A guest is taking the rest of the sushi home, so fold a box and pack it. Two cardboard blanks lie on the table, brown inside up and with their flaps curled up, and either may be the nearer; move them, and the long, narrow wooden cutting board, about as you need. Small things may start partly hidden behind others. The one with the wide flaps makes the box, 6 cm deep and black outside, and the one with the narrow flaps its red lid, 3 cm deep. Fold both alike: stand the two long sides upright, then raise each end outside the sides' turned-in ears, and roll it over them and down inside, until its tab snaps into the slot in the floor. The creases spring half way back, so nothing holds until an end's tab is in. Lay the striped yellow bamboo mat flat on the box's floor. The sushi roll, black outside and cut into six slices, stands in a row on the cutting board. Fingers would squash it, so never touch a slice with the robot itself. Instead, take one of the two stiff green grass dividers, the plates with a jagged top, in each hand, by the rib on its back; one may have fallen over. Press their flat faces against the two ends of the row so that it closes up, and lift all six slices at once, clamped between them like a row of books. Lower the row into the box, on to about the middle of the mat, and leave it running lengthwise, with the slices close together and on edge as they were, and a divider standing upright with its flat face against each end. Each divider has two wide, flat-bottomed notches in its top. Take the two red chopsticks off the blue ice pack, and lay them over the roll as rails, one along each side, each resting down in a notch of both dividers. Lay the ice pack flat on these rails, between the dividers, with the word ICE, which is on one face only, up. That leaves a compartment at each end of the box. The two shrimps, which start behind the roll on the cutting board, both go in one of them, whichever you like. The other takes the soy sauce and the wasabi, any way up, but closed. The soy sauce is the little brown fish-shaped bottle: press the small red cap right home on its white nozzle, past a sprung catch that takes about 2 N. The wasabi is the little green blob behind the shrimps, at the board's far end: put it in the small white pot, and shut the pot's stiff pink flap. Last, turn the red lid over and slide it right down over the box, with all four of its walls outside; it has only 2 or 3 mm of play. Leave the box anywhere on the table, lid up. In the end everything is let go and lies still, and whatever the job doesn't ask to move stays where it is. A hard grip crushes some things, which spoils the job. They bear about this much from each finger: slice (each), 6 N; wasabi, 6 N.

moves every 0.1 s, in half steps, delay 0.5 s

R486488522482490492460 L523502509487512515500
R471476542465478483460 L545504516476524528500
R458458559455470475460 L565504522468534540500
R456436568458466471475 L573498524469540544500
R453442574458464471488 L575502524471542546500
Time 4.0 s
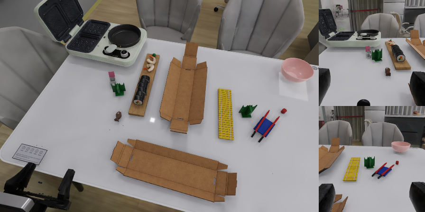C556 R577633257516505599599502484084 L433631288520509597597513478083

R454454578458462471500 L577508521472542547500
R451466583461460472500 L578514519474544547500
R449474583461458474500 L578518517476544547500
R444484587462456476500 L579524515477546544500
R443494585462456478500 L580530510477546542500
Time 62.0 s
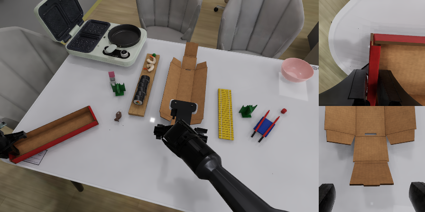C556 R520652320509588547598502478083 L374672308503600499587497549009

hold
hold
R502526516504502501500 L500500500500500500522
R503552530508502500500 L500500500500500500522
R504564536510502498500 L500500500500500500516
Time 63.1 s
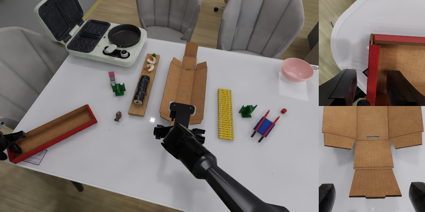C556 R520659324509586551598502478083 L373672308503600501586497552029

R503508514 L502476498507502505500
R503506514 L502478498507502505500
R503504514 L502478500507502505500
R503504514 L500480500508502506500
R503504514 L500480500508502506500
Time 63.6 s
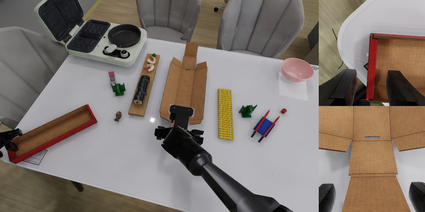C556 R521665326510586551598501478083 L373666308499600507585498552029

R503502514 L500484500505504505500
R503498512 L500490500503504503500
R502496510 L500496500
R502494510
R502494508
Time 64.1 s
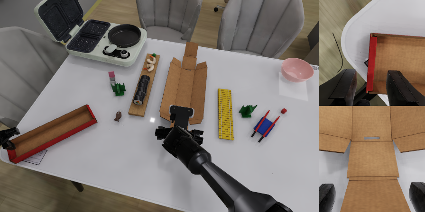C556 R521668327510586550598501478083 L373662308496599511585497553029

R501496506
R501498504
hold
hold
hold
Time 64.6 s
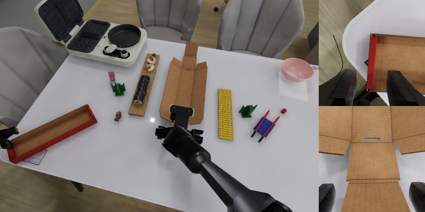C556 R521668328510586551598501478083 L373661308495599512585498553029

hold
R502500498500500500495
R502500498500500500495
R502500498500500500492
R502500498500500500492
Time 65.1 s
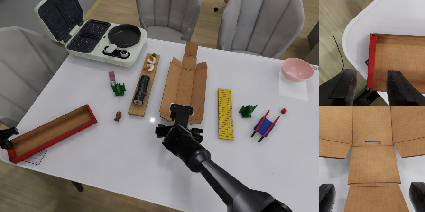C556 R521668329510585551597502478083 L373661308495599513586498551029

R502500500500500500492
R502500498500500500492
R502500498500500500492
R500500498500500500492
R500500500500500500492
R500498500500498500492
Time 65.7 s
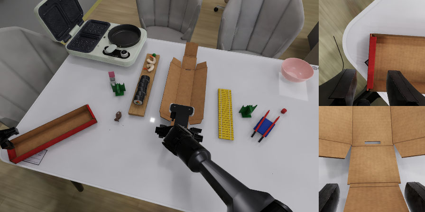C556 R521668329510585551597502478071 L373661308495599513586498551029

R500498500500498500492
R500498500500500500495
R498498500500500500495
R498498500500500500506
hold
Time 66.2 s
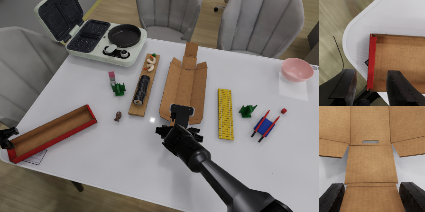C556 R521668329510585551597502477059 L373661308495599513586498551029

hold
hold
R499484459492498502500 L524494507502516500500
R497472416486496503500 L551486515502532500500
R503476380478492503500 L572482520502546500500
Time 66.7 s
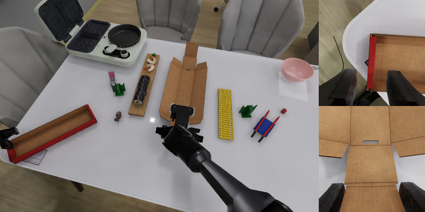C556 R521668329510585551597502477059 L373661308495599513586498551029

R506492363476488503500 L581482523502550500500
R513506358474486502500 L585482520500552498500
R521516358473484500500 L584484518500552498500
R532518363475478499500 L586484515498552498500
R543522367477474499500 L586484515498550498500
R555524371477468499500 L586484515497550497500
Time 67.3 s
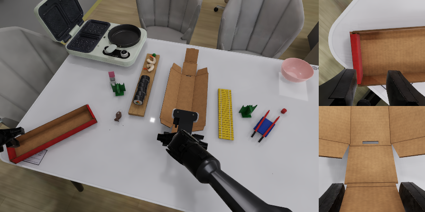C556 R522662316508588546598502479059 L380658310496599515593498536029

R560526376477466499500 L586486515497550497500
R570528384477464497500 L586484515499552496500
R577530388479462497500 L584482518500552498500
R590530401481458496500 L585480520500552498500
R604532415480454494500 L583478522502550498500
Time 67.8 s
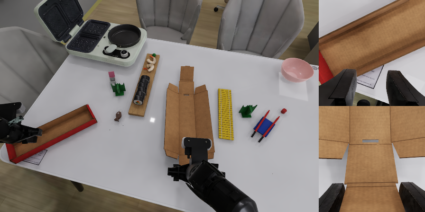C556 R530660289502594534600501493059 L395654314501598517600499501029

R611532429482452494500 L583478520502548498500
R615532437482450494500 L581478521502548498500
R609530446483450496500 L571480516500542498500
R600530453482450500500 L561484515500536498500
R566530477485450506500 L545490510497526497500
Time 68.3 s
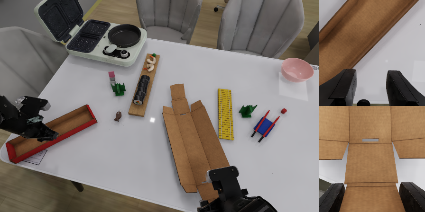C556 R548659269495596526598500519059 L410651317507598516594499465029

R536530498487448513500 L532496507497518497500
R509530521489450517500 L521500503495508497500
R500528535492450520500 L515504503495504497500
R489528540493452522500 L511504502495502495500
R483528541493454522500 L509506502495500495500
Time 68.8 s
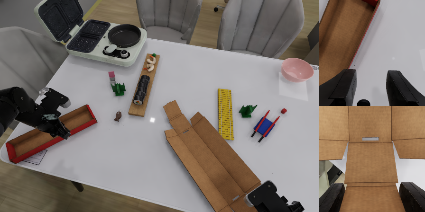C556 R575658261495597522586493551059 L423647321511598516579501439029

R462532541491458523500 L509506502495500497500
R446536543491460523500 L509504502
R430538543489464523500 L506504501
R421538541488466521500 L506502499
R424536534488474519500
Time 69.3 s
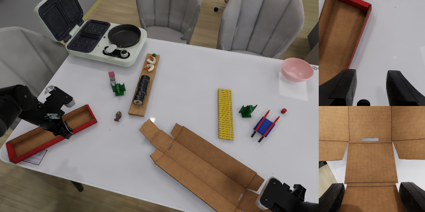C556 R581659269487597520561492579059 L425646321512598515576501435029

R429534529488478519500
R443530519488486517500
R454528513487492515500
R464526502487498515500
R468524495487502515500
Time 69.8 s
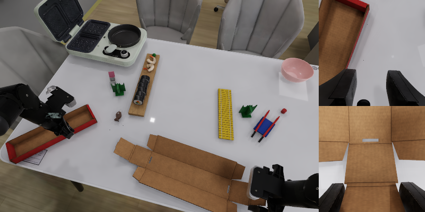C556 R574662280478596515536494593059 L426646321513598514575499434029

R472524492487504515500
R472522492487504515500
R472522492487504513500
R473524492487504513500
R478518493489504513500
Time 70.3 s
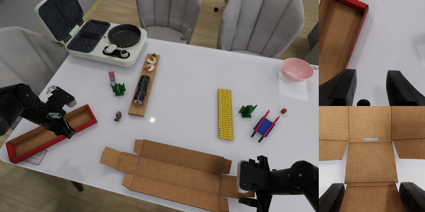C556 R569664285475596513526494596059 L426646321513598513575499434029

R484510493492502508500
R490504494495500505500
R495502495
R497500497
hold
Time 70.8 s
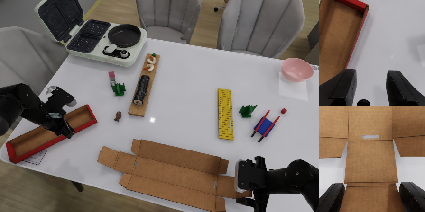C556 R567666285472595511527497596059 L426646321513598513576499435029

hold
hold
hold
hold
hold
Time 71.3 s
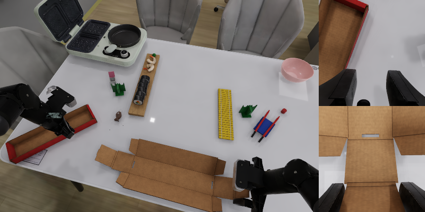C556 R565667285469595508528500596059 L426646321513598513576499435029

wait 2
R500500498500500500525 L543506492503518503540
R500500498500500500525 L586512482505536505540
R500454498500500500514 L615518472510550508540
R499408496 L620518467512554509521
R488392519499502496500 L616518459517556511508
R476402540498502492500 L613518454516558509500
R454452568497504488500 L608518444518558506500
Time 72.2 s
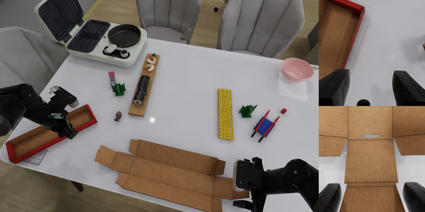C556 R565667284469595508528501596075 L430647321514598513572499431052

R436494587497506486500 L605516439518558506500
R419524592496506484500 L599516432519558504500
R411532594501506485500 L596518427519560504500
R413528586508506488500 L584518426519556502500
R415522577512506489500 L576516427518554500500
